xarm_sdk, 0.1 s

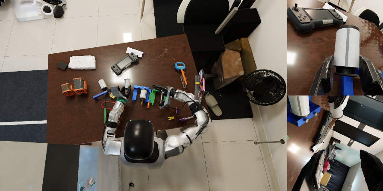R 344 -70 181, 44 83 -34, -9 41 91, 54. L 385 114 85, 94 -26 -23, -15 -90 42, 40. Camera 1 -12 1078, 31 2 -95, 1 -100 -1
right.set_servo_cartesian([344.3, -70.1, 181.1, 110.4, 14.5, 157.7])
right.set_gripper_position(586)
left.set_servo_cartesian([384.7, 113.6, 85.4, 119.4, -61.5, 47.8])
left.set_gripper_position(430)

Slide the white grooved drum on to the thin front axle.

left.set_servo_cartesian([365.2, 85.9, 102.1, 108.2, -53.2, 53.1])
left.set_gripper_position(0)
